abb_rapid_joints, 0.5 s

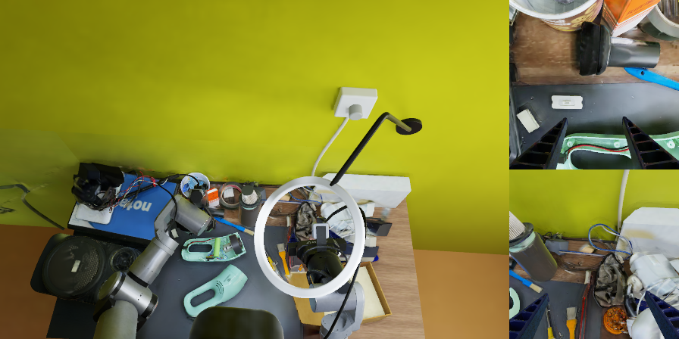R joints -11 -7 -6 -138 -15 86 -92, 441 -213 222, 80 14 -58, 16 -99 -2, 103. L joints -51 22 -25 -69 29 87 58, 489 150 55, 25 0 -97, 2 -100 1, 62. Camera 67 -38 1340, 46 1 -89, 6 -100 2
T_ROB_R: MoveAbsJ [-10.5,-7.3,-6.4,-137.6,-15.2,86.1,-92.4], vmax, fine, tool0;
T_ROB_R: g_MoveTo 103.4;
T_ROB_L: MoveAbsJ [-50.6,21.7,-24.8,-69.4,29.4,87.2,58.2], vmax, fine, tool0;
T_ROB_L: g_MoveTo 61.9;

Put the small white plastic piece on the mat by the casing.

T_ROB_L: MoveAbsJ [-49.1,23.8,-24.4,-61.9,31.1,79.1,66.3], vmax, fine, tool0;
T_ROB_L: g_MoveTo 61.0;
